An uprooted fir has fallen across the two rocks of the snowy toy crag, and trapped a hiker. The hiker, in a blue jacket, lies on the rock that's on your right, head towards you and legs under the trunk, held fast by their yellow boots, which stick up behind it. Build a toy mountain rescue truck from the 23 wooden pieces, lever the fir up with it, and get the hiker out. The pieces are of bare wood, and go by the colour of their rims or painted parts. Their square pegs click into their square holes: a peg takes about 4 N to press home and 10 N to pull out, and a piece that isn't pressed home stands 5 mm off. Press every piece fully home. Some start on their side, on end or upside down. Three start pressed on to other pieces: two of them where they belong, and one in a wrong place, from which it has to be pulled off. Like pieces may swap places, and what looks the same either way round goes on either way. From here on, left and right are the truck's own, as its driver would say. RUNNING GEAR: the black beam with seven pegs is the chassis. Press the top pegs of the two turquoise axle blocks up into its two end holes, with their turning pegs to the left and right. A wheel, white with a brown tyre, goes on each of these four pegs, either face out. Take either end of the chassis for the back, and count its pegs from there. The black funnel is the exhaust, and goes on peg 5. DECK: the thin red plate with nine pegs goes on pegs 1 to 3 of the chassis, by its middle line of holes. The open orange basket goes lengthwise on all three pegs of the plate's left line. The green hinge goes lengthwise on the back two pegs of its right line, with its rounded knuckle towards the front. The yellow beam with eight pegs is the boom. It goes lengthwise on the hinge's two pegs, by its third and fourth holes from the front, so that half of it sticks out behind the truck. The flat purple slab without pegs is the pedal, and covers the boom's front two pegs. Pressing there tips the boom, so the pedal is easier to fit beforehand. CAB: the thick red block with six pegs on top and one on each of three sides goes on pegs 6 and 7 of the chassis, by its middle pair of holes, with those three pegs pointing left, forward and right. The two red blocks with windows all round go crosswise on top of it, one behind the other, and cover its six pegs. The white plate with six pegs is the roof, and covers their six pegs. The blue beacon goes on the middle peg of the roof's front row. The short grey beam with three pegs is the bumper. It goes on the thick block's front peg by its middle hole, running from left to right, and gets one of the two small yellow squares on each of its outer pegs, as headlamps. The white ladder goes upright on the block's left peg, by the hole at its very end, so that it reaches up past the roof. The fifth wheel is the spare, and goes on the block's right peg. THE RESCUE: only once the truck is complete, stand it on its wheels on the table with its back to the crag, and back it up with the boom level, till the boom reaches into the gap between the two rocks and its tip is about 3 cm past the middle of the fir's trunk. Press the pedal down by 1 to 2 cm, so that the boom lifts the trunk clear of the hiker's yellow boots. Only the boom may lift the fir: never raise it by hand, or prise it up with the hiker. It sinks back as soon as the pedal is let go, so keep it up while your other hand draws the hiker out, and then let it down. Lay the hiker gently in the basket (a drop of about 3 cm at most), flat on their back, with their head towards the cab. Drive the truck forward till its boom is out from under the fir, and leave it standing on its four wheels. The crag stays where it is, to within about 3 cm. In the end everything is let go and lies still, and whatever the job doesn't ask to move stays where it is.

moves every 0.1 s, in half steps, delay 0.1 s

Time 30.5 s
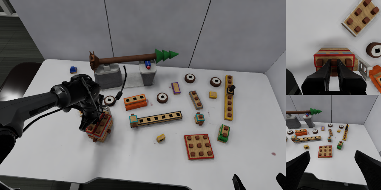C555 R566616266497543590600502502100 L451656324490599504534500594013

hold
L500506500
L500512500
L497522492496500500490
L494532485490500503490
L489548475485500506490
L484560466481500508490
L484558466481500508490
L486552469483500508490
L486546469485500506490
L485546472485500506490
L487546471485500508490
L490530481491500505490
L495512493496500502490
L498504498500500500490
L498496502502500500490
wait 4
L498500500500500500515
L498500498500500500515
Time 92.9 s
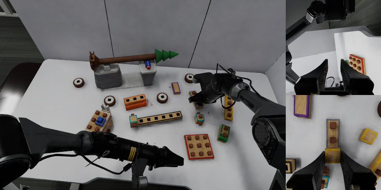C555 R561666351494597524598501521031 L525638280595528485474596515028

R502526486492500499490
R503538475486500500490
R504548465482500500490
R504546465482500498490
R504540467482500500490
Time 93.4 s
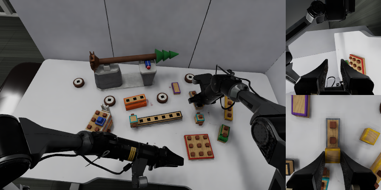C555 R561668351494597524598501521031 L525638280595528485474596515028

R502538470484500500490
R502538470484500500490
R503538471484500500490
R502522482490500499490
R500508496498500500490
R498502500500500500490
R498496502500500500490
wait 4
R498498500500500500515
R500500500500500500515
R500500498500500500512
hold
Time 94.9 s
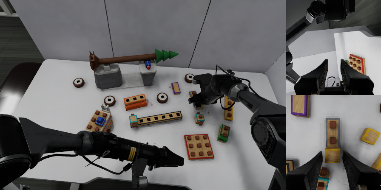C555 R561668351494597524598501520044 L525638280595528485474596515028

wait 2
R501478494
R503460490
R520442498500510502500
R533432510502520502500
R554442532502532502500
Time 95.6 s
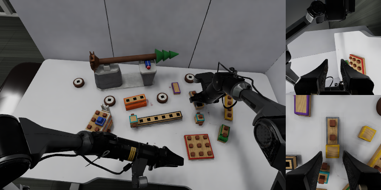C555 R562664350495597522598501518044 L525638280595528485474596515028

R568456546504540500500
R552474534502530500500
R550492528500530500500
R547500525500528500500
R547498527500528500500
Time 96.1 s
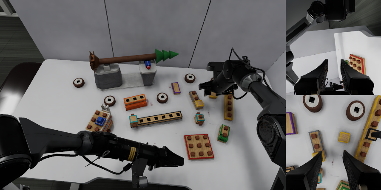C555 R572657358500597525600501496044 L525638280595528485474596515028

R536496518500520500500
R526506515500512500500
R518516512500508500500
R514520512502506500500
R514518512502506500500
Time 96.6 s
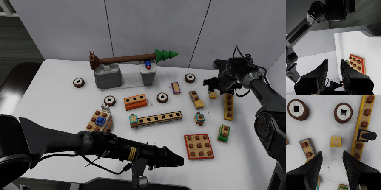C555 R577659361503597524599501485044 L525638280595528485474596515028

R512514517504506500500
R512510517504504500500
R512510517504504500500
R512510517504504500500
R512506515504504500500
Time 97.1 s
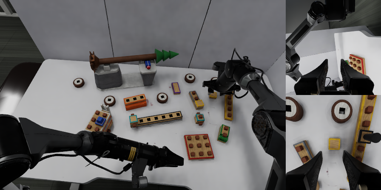C555 R579663362504597523598501482044 L525638280595528485474596515028

R509500511
R507496509
R505494509
R505494509
R505494509
R505496507
R505498505
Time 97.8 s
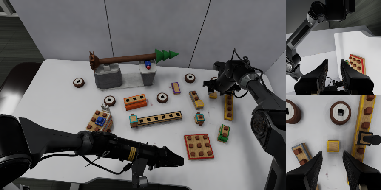C555 R579663363504597524598501481044 L525638280595528485474596515028

hold
hold
hold
hold
R500514502
R501524506
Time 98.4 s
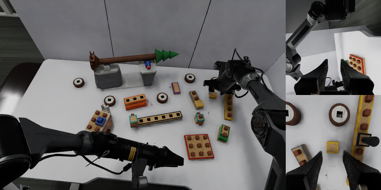C555 R580663363504597525598501481044 L525638280595528485474596515028

R501530508
R503526506
R503520506
R503516506502498500500
R501514506
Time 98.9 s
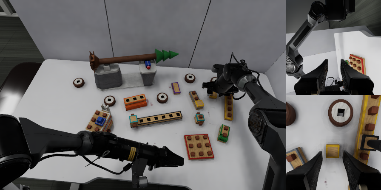C555 R580669365504597524598501481044 L525638280595528485474596515028

R500512504
R500514502
R500516502
R500512500
R500506500
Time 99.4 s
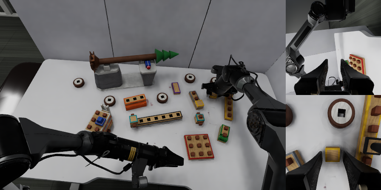C555 R580671366504597525598501481044 L525638280595528485474596515028

hold
hold
hold
hold
R500500500500500500460
R500500500500498500460
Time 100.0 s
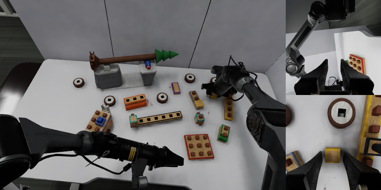C555 R580672366504597525598501481038 L525638280595528485474596515028

R500500500500500500470
R500500500500500500470
R498500500500500500470
R500502500
R500500500
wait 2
R498480498
R498458498
R478438501500490500490
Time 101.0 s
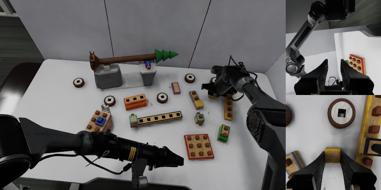C555 R580671366504597525598501481031 L525638280595528485474596515028

R456420503500480500490
R432426506502468500490
R412442502500462502490
R426464501498468502490
R429472496498470502490
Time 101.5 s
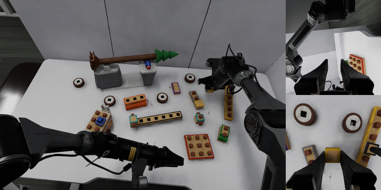C555 R571660367501597525600499500031 L525638280595528485474596515028

R435476496498472502490
R439480495498474502490
R449484496500480502490
R461498497500486502490
R471510495498490502490
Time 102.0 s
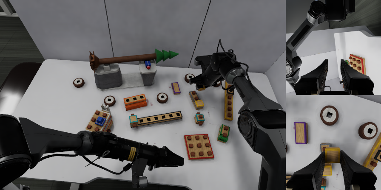C555 R562658367497597525599499514031 L525638280595528485474596515028

R477516497498494504490
R479520496498494504490
R481522496498494502490
R479522494498494502490
R479522494
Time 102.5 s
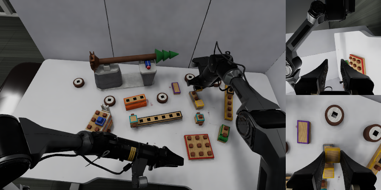C555 R560661367496597525598499519031 L525638280595528485474596515028

R481520496
R483514496
R485508496
R487504495
R487504495
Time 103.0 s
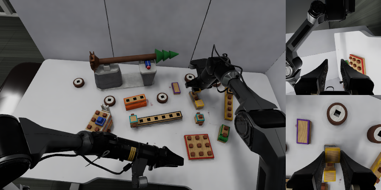C555 R559663367496597525598499519031 L525638280595528485474596515028

R487504495
R487504495
R490502497
R494502497
hold
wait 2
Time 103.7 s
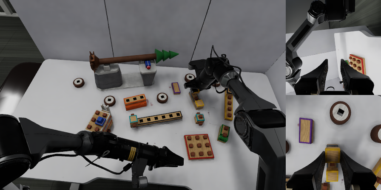C555 R558663367495597524598500520031 L525638280595528485474596515028

hold
R500502502
R500508500500498500490
R500508500
R502510500
R502508500
R502506500
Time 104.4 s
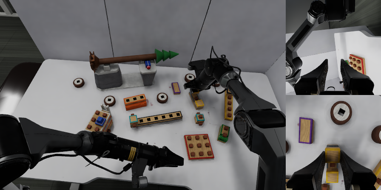C555 R558664367494597525598500521031 L525638280595528485474596515028

R502506500
R502506500
R502506500
R502506500
R502504500
hold
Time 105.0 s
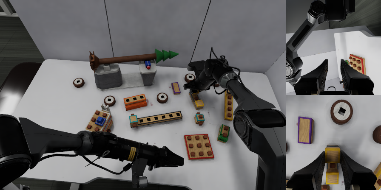C555 R558665367494597524598500521031 L525638280595528485474596515028

hold
R500502500
hold
R500504500
R502504500
R500506500
R500504500
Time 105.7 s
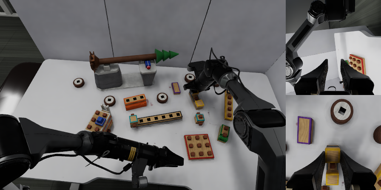C555 R558666367494597525598500521031 L525638280595528485474596515028

hold
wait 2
R500506500
R502514500
R503524494496500500490
R502532486492500499490
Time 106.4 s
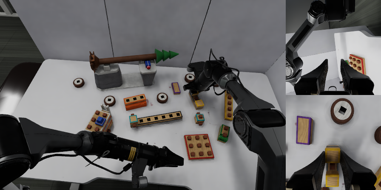C555 R557666367494597525598500521031 L525638280595528485474596515028

R503546473484500498490
R504558465480500498490
R506556465480500498490
R504548469482500498490
R504548469484500498490
